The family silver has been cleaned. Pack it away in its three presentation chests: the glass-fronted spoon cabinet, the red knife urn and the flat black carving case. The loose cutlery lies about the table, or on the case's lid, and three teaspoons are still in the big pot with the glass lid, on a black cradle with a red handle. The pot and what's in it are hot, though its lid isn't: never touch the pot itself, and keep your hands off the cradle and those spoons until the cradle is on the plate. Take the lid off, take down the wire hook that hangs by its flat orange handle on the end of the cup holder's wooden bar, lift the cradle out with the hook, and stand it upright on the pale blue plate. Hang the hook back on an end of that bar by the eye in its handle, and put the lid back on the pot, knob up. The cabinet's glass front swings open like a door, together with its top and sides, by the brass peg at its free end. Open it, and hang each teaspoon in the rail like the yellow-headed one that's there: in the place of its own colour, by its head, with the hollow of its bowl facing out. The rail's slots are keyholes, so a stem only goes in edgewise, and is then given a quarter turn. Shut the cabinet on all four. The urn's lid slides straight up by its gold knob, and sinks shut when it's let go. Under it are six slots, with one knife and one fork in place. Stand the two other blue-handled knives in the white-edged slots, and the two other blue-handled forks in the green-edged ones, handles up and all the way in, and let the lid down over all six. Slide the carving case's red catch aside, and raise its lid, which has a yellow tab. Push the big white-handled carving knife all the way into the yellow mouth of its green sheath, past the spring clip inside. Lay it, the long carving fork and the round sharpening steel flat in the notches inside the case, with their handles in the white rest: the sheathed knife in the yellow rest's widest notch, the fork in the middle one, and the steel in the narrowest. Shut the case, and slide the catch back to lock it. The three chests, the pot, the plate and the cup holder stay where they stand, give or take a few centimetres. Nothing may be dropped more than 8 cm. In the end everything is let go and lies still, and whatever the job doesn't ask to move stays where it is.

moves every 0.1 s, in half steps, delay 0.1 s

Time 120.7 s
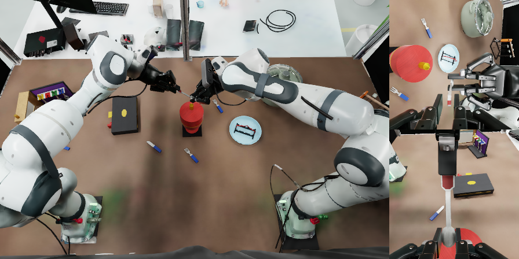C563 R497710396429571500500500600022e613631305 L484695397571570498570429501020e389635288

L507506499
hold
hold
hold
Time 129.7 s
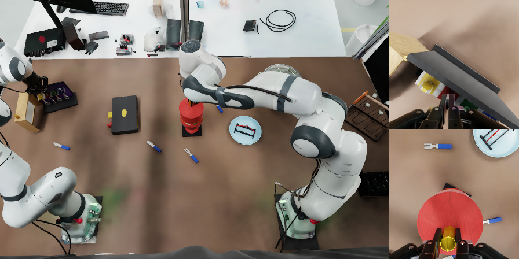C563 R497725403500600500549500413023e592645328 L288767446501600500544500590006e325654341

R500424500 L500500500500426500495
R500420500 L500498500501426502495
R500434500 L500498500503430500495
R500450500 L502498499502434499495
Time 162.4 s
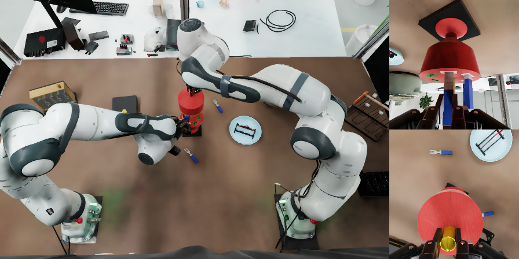C563 R497707403500600500549500413023e591645328 L491754393544550575413502549015e387638318

L501518502
L500516500
L500514500
L500516500
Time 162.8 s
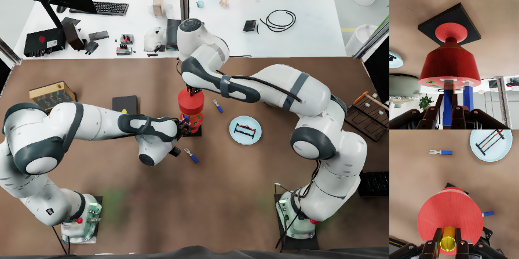C563 R497707403500600500549500413023e591645328 L491756393544550575413502549015e388640319

L500518500
L500514500
L500506500
L498506501
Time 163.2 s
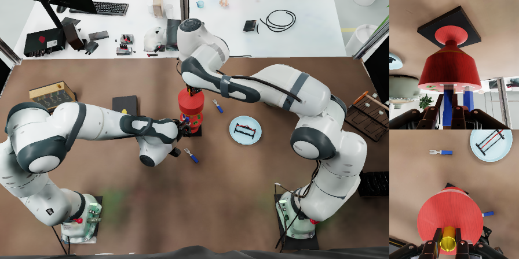C563 R497707403500600500549500413023e591645328 L491758393544550575413502549015e389640320

L498506501
L500506500
L500506500
L500500500
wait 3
L500500500500500500517
L500500500500500500517
L500500500500500500516
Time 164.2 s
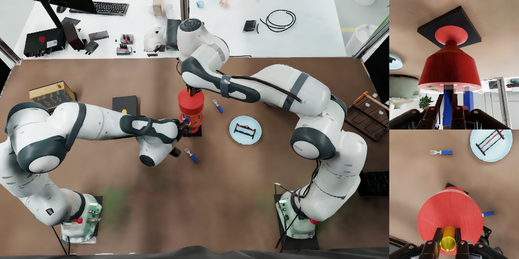C563 R497707403500600500549500413023e591645328 L491758392544550575413502549024e389640320

L500498500500500500508
L492494486
L485492471
L469484448
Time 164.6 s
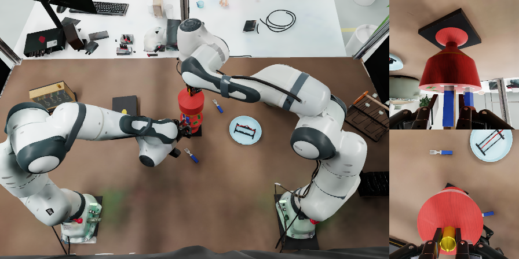C563 R497707403500600500549500413023e591645328 L489758390544550574413502550032e388639317

L462478433
R500514500 L459466446507494505500
R500528500 L461458465510490512500
R500554500 L443446490509478521500
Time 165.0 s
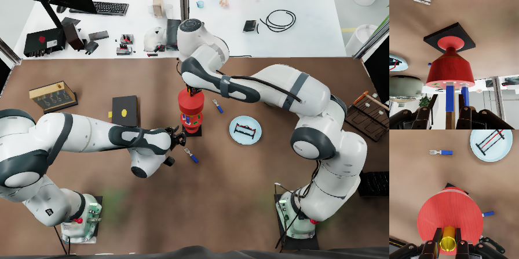C563 R497710403500600500549500413023e591645328 L482752379539549578412497547032e381634307

R500568500 L424434502506468526500
R500572500 L413426513492456519500
R500570500 L417432518478450508500
R500566500 L420446526462452497500
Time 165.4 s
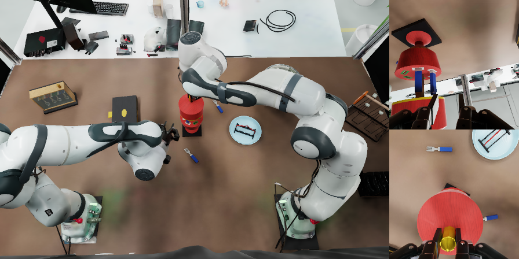C563 R497723403500600500549500413023e592645328 L465738382508557582403487519032e372630296

R500568500 L430452525451456491500
R500554500 L442454521445462486500
R500542500 L447458514441464484500
R500528500 L455462511436468485500
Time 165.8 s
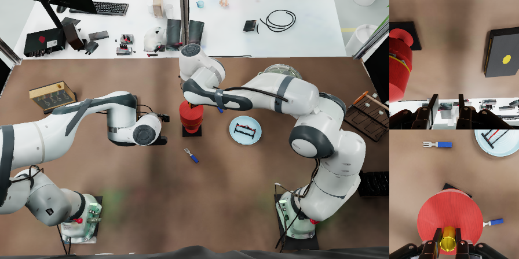C563 R497735403500600500549500413023e591646329 L452728387494584554401500490032e364629292

R500526500 L459462507435474486500
R500516500 L470462504440480487500
R500508500 L474466503444484488500
L483474501458490493500
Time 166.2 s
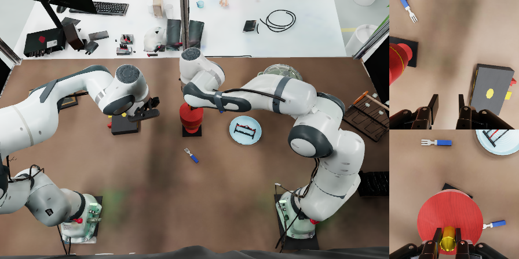C563 R497738403500600500549500413023e591647330 L444720389498599512404502472032e363629296

L490478500472494494500
L499490496489496499500
L499496496
hold
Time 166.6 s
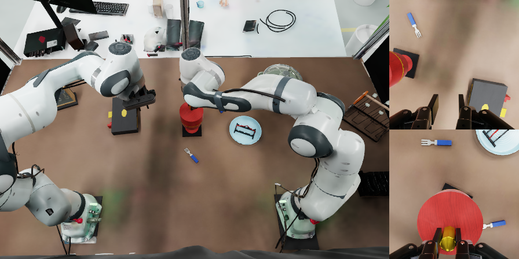C563 R497738403500600500549500413023e591647330 L443717389501600500405501469032e365630300

hold
hold
hold
hold
hold
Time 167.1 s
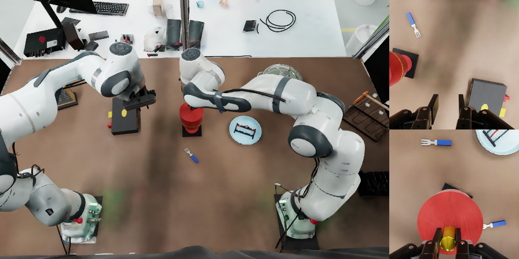C563 R497738403500600500549500413023e591647330 L443718389500600500405500469032e365630300

hold
R500500500500500500528 L500500500500500500524
R500500500500500500528 L500500500500500500524
R500500500500500500528 L500500500500500500521
R497500497500498500520 L500500500500500500512
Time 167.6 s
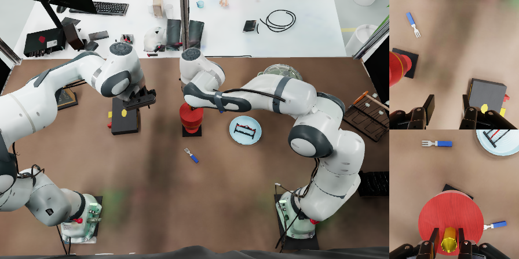C563 R497738403500600500549500413039e591646330 L443718389500600500405500469053e365630300

R497484497500498500511
R500466500
R502444499
R499434496
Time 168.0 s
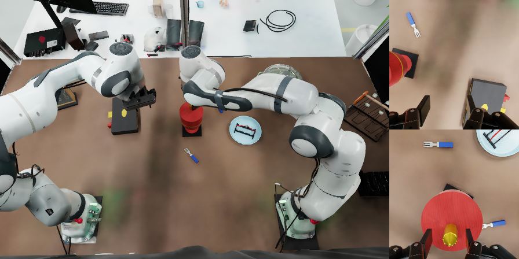C563 R497732403500600501550501413051e592645328 L443718389500600500405500469056e365630300

R489452480501480502500
R482472465504462505500
R487510449509448505500
R497530446512438506500
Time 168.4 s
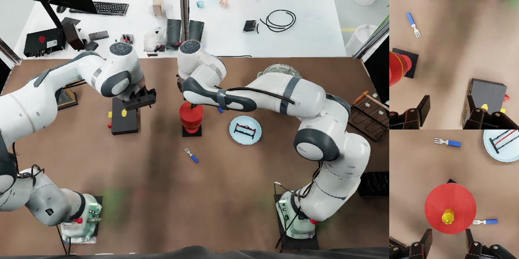C563 R494725397497600504570505429051e594642324 L443718389500600500405500469056e365630300

R506552444514434504500
R507558445514434504500
R512568444515436503500 L515500506
R513572443517438502500 L529502510
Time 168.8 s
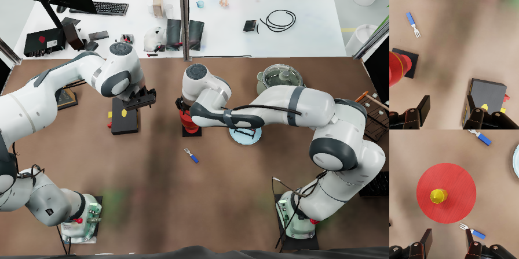C563 R495737385491599511596512473051e599637316 L443718389500600500405500469056e367630302

R515576442518440501500 L560504523
R513578443517440499500 L579504531
R516582441517442499500 L606502543
R516584441519444498500 L617502547
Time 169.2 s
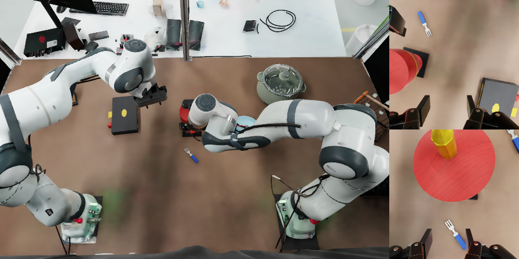C563 R498754372485597518597511520051e601635312 L459719395501600500405501469056e376634311

R515588436520446496500 L623502550
R514590435519448495500 L620500550
R510582443515460496500 L605498544
R509570454512470498500 L591498537
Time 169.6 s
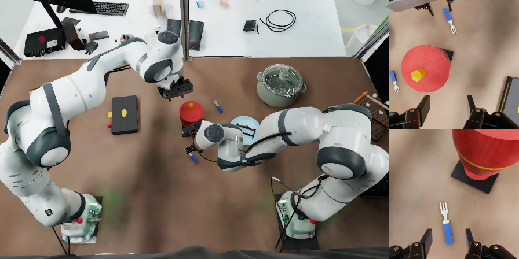C563 R502773357480595524583503556051e599636313 L484720405500600500405500469056e392645326

R503546469510480500500 L561496525
R502532478506490501500 L541496519
R499512493 L516494507
L505496503
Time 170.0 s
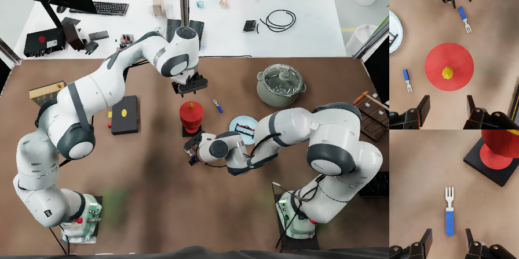C563 R502780352478594526577500564051e595638316 L494720409500600500405500469056e401654333

R498498504
hold
hold
hold
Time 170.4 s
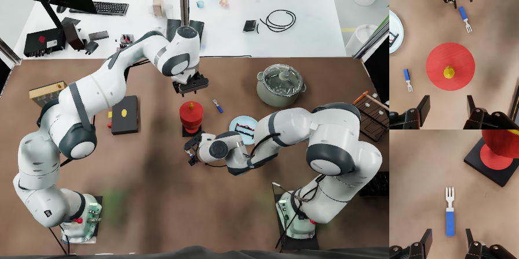C563 R502780352478594526577500564051e595638316 L494720409500600500405500469056e402655334

hold
hold
hold
hold
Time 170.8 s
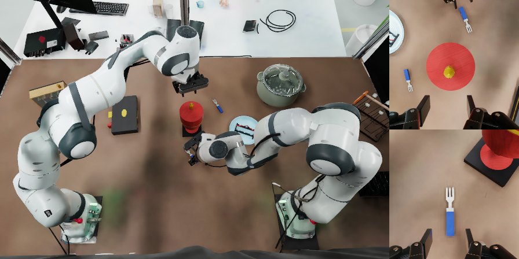C563 R502780352478594526577500564051e594639316 L494720409500600500405500469056e401655333

R497514503502500499491 L502512490500500500495
R495528504502500499491 L505524481500500500495
R489552509500500500493 L510548468
R486564514 L514560463
R486556514 L510560474
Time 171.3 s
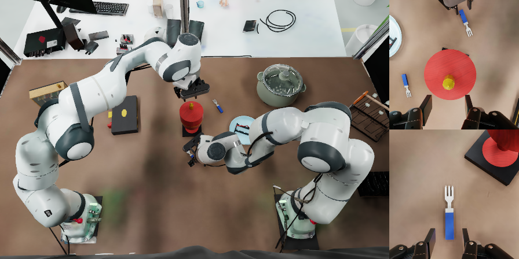C563 R501789354479594527577499564041e589643319 L496728403500600499405500469051e401653332

R485540510 L505552491
R491524508 L498538501
R494524505 L501536502
R497516503 L503520500
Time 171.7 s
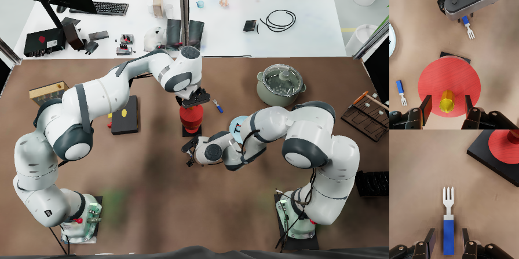C563 R499796356479594527577499564041e583647323 L496737401500600500405500469051e400653332

R496504501 L501506502
hold
hold
hold
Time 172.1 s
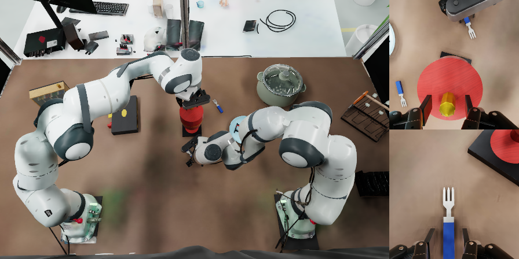C563 R499796356478594527577499564041e582648324 L497738402500600500405500469051e401653332

hold
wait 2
R500500500500498500460 L500500500499500498460
R500500500500498500460 L500500500499502498460
R500500500500500500461 L500500500499502498460
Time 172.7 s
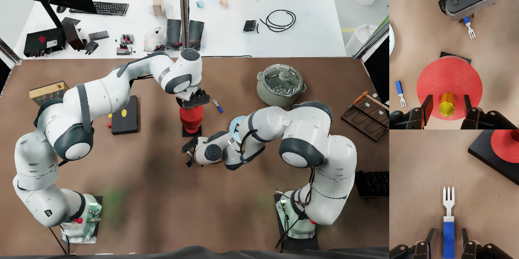C563 R499797356478594527576499564030e582648324 L496738402500600500405500470038e400653332

R500500500500500500470 L502500499500500500463
R500484500500500500480 L502500499500500500472
R500466500500500500485 L500500500500500500478
R503452503506490498485 L500484500500500500478
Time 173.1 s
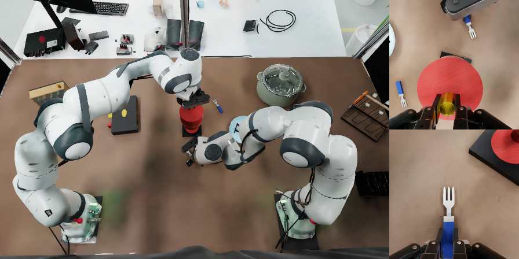C563 R498793356478594527577500564016e584647323 L497738402501600500405500469023e400653332

R507454502509482495485 L500468500500500500478
R508456507519464492490 L500440500
R510452512528448490490 L499422498
R513450516534444488490 L500418500
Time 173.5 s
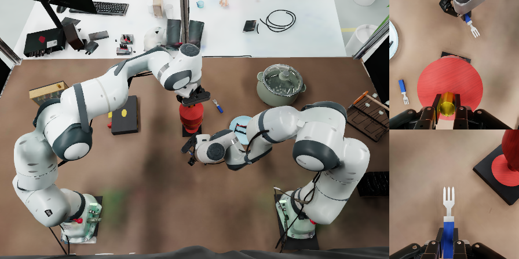C563 R499783358475591533556486582016e590641318 L497729402501600500405500469023e400652332

R514456514534444485490 L500422500
R513460516536444484490 L500424500
R511460517537444483490 L500424500
R515460519539446479490 L501438502
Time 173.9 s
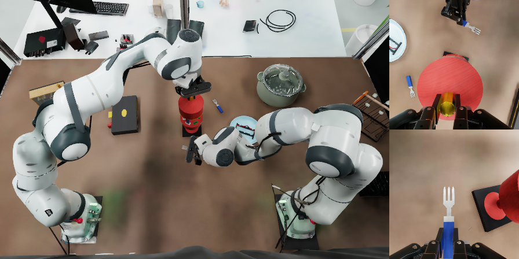C563 R502774361468584545513457589016e596637313 L496713402501600500405501470023e400652332

R514460517541448477490 L501452502
R511462517540450476490 L501476502
R512464518541450475490 L500488500
R514464520541452472490
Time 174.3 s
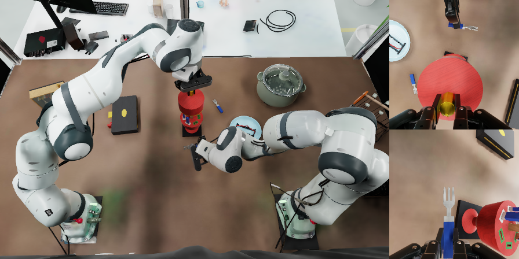C563 R505766365463575556470434569016e601634308 L497708402501600500405500470023e401654332

R512464518543454470490
R511464520545456469490
R511466520545458469490
R511468520545460466490
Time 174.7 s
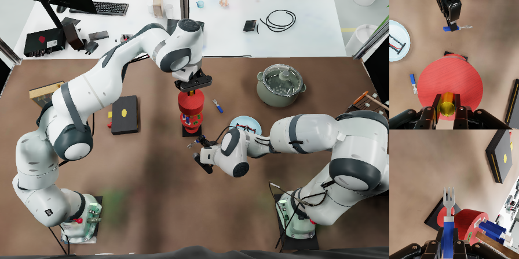C563 R507758369458563565436429528016e606632304 L497708402501600500405500470023e401654332

R509466521546462465490
R506468521547464462490
R508468522547466462490
R506468526548468461490
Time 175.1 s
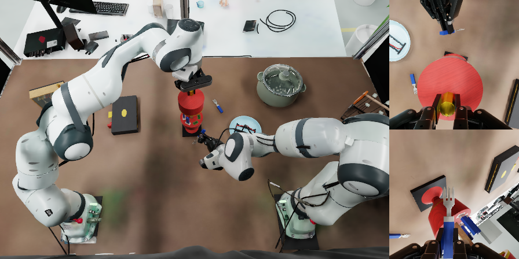C563 R509751374455551573416449484016e609631301 L497707402501600500405500470023e401654332

R504470527548470461490
R501474530547474460490
R499474534546476458490
R490482536533484471490
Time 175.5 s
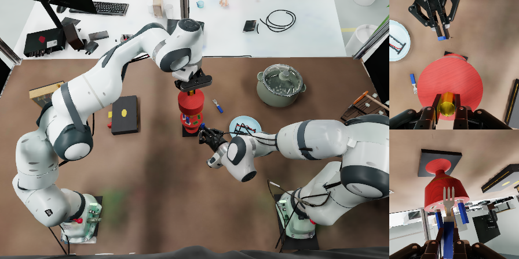C563 R509745380453538580412489453016e609631301 L497707402501600500405500470023e401654332

R485492535522490482490
R474498541511494491490
R471500547
R473500543
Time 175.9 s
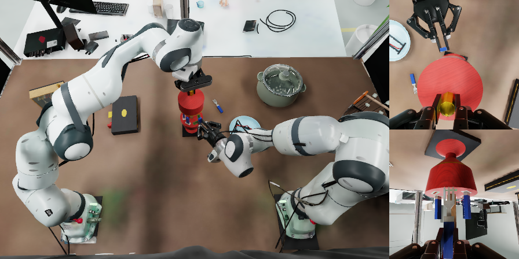C563 R505744389452533581414500449016e605632305 L497707402501600500405500469023e401654332

R476502534
R488502517
R495502507
hold
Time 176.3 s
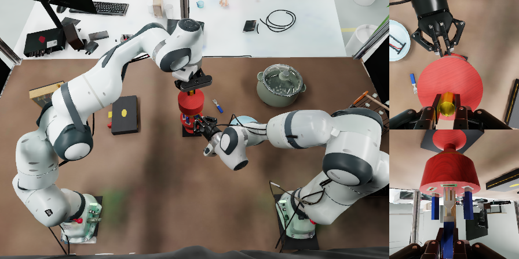C563 R502744393452534581414500449016e603634308 L497707402501600500405500469023e401654332

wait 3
R497500503
R495500507500500497490
R497502505
R498504501
R500508500
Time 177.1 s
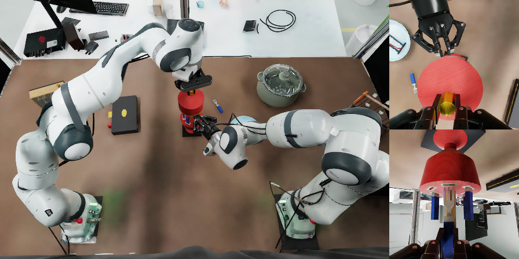C563 R502744394452534581414501448016e602634308 L497707402500600500405500469023e401654332

R500512500
R498516501
R497518500
R499524498
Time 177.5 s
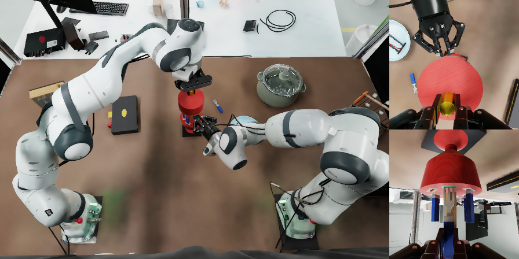C563 R502745394452533581414501449016e601634309 L497707402500600500405500469023e401654332

R500524497
R500514500
R499512498
R499516498
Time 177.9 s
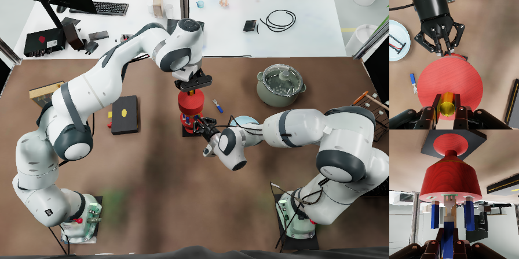C563 R502749394452534581414501449016e599635311 L497707402500600500405500469023e401654332

R499518498
R499518498
R499518498
R499518498
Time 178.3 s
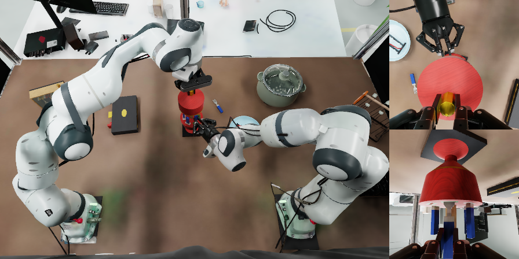C563 R502752394452534581414501449016e598636312 L497707402500600500405500470023e401654332

R498516501
R500516500
R499516498
R499516498
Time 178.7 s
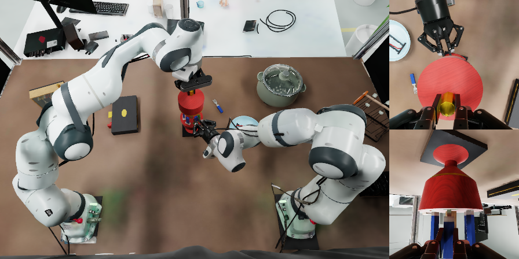C563 R502755394452534581414501449016e596637313 L497707402501600500405500470023e401654332

R499518498
R500518500
R500514500
R499506498
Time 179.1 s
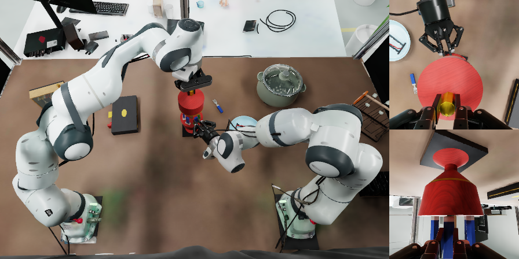C563 R502757394452534581414501449016e595638314 L497707402501600500405500470023e401654332

hold
hold
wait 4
R499502498500498500516
R500502497500498500516
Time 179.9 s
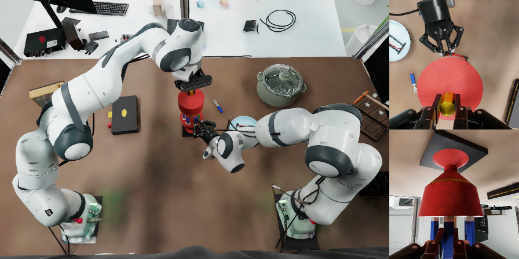C563 R502757394452534581414501449016e594638314 L497707402501600500405500470023e401654332

R502502499500500500516
R501496504501502502509
R508494488
R517492473
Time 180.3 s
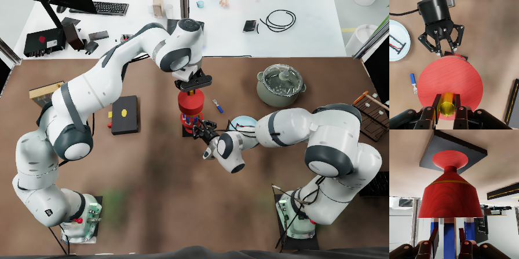C563 R502758393452534581414501448031e596637313 L497707402501600500405500470023e401654332

R532484451
R539478440
R534486452495504507500
R526492474489508514500
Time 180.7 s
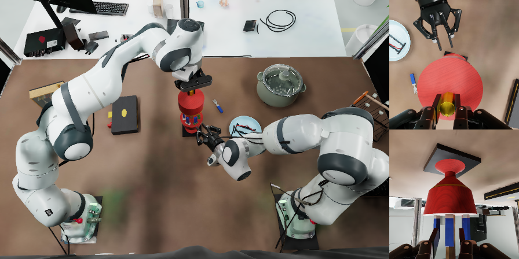C563 R509755382452535580414498449031e600634308 L497707402501600500405500470023e401654332

R520504499473516527500
R526508507460522540500
R527508517458526544500
R524510520458528544500
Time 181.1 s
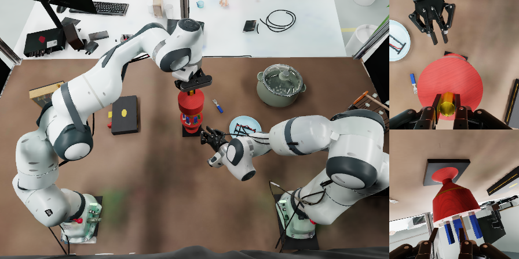C563 R514756383454543578412463469031e604633306 L497707402501600500405500470023e401654332

R520516522457532542500
R521516526456532544500
R522516531458534544500
R521518529460534543500
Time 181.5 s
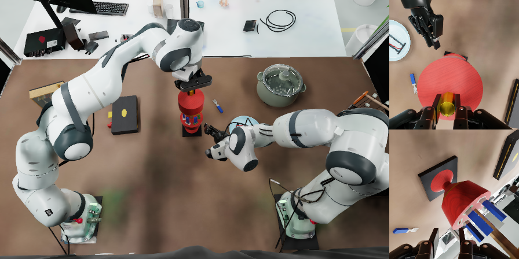C563 R519760389458553574428431508031e605633309 L497707402501600500405500470023e401654332

R519518531460538540500
R521516532460538540500
R520516535462540539500
R522520534460540537500
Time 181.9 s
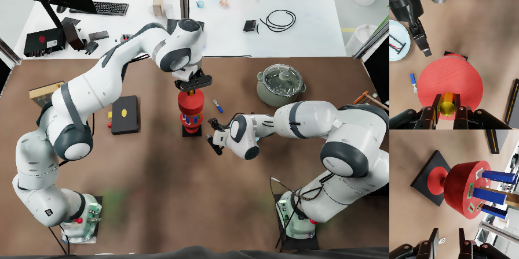C563 R523763395462562569460422548031e605634314 L497707402501600500405500470023e401654332

R520520535462544536500
R523518538462546536500
R522518536464546535500
R521520539464546535500
